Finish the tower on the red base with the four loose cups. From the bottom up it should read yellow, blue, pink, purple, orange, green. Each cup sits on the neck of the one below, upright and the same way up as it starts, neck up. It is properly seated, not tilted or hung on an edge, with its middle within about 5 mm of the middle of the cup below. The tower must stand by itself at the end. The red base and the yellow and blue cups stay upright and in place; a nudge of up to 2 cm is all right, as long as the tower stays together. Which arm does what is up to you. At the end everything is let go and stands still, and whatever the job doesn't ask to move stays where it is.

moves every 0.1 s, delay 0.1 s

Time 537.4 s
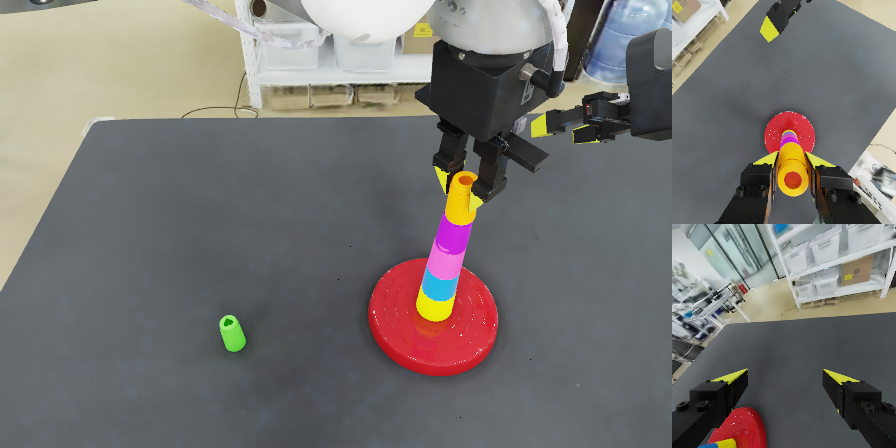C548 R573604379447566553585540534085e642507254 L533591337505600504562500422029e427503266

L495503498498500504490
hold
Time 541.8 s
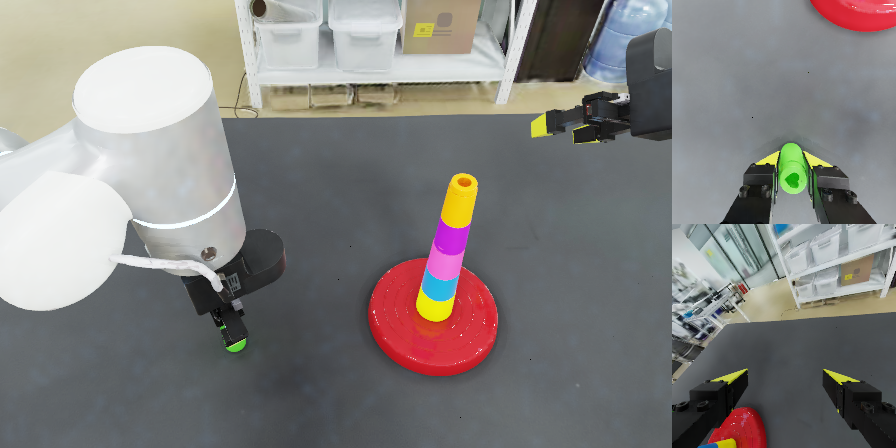C548 R573604379447566553585540534085e642507254 L465643327500600500550500414025e388508262

L501483501500500500486
L515465503502500498490
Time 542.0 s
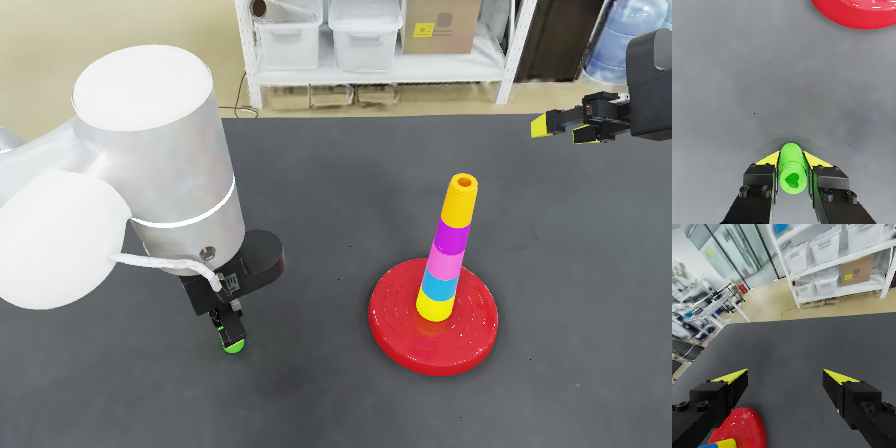C548 R573604379447566553585540534085e642507254 L464642327499600499551499414025e388507261

L529452504503500496490
L542445506505500493490
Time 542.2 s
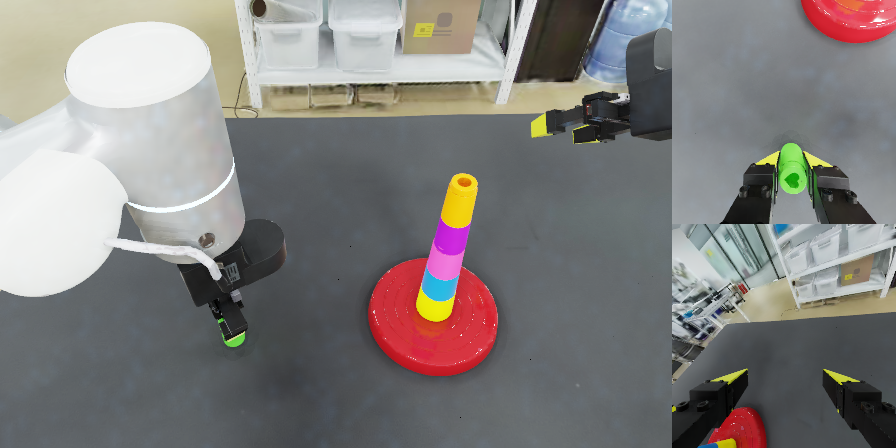C548 R573604379447566553585540534085e642507254 L468634327501600499551499414025e388505258

L547445507507500491490
L548448505507501490490
